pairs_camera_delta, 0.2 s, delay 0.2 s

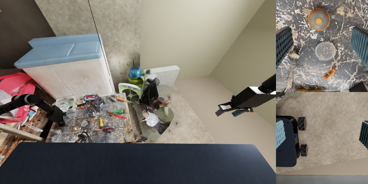R 490 129 505, -2 66 75, 100 2 1, 84. L -632 273 803, 0 67 75, -39 -69 61, 68. Base. Camera 923, 0 -66 -75

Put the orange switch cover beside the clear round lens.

done
